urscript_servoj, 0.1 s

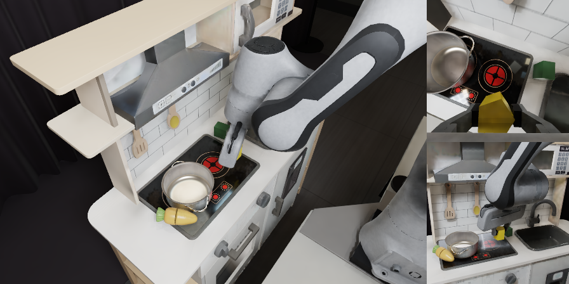R joints 12 -9 3 -158 4 158 36, 406 111 401, 15 6 -99, 36 -93 0, 38. Camera 116 538 953, 44 -53 -72, -77 -63 -1
servoj([0.2107, -0.1523, 0.0605, -2.7540, 0.0720, 2.7568, 0.6225])
rq_move(132)

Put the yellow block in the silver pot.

servoj([0.2257, -0.1507, 0.1030, -2.6954, 0.0509, 2.6955, 0.7014])
rq_move(255)
